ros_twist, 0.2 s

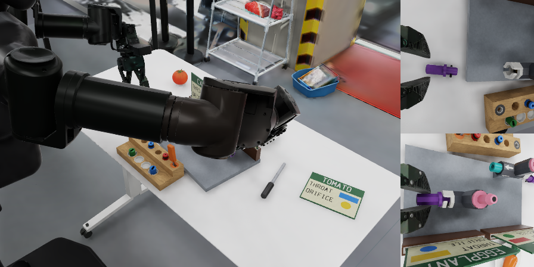R 502 -216 77, 6 53 -84, 99 -11 0, 20. L 477 212 52, -13 -34 -93, -99 12 10, 35. Camera -183 -805 890, 53 56 -64, 73 -69 1

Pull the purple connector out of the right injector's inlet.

right_twist: {linear: {x: 0.002, y: -0.002, z: 0.000}, angular: {x: -0.02, y: -0.14, z: 0.00}}
right_gripper: {position: 0.000}
left_twist: {linear: {x: -0.002, y: 0.000, z: -0.002}, angular: {x: 0.00, y: 0.00, z: 0.00}}
left_gripper: {position: 0.037}
